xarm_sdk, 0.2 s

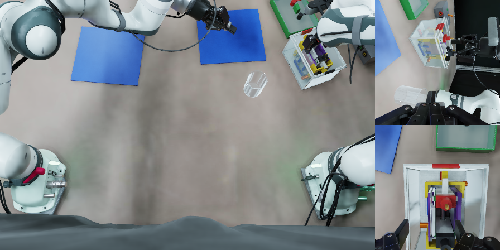R 429 -468 150, -1 0 -100, 36 -93 0, 70. L 468 -158 201, -33 -87 -36, -12 -34 93, 0. Camera -172 1 1146, 29 0 -96, 1 -100 1
right.set_servo_cartesian([428.7, -468.3, 149.6, -179.7, 0.4, 21.0])
right.set_gripper_position(678)
left.set_servo_cartesian([468.4, -158.0, 200.8, 111.1, 0.4, -20.9])
left.set_gripper_position(0)

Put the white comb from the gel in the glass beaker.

right.set_servo_cartesian([427.6, -469.7, 148.7, -179.8, 0.4, 21.0])
right.set_gripper_position(683)
left.set_servo_cartesian([468.4, -158.1, 200.8, 111.0, 0.5, -20.9])
left.set_gripper_position(1)
